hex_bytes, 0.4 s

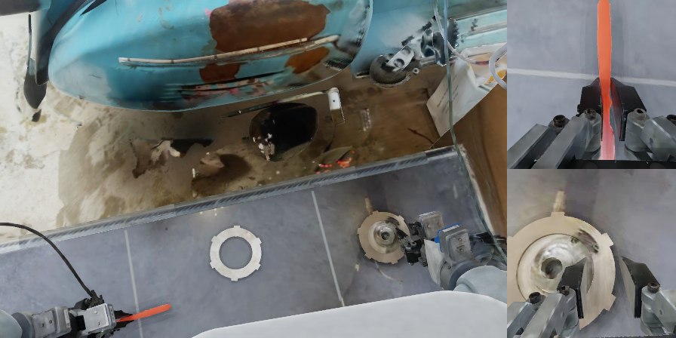R 313 1168 255, -19 82 55, 95 0 32, 29. L -243 1159 75, 55 82 17, 29 0 -96, 9. Camera 1191, 0 95 31, 100 0 0

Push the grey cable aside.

800800800800800800B3D7B6809859800800800FFF
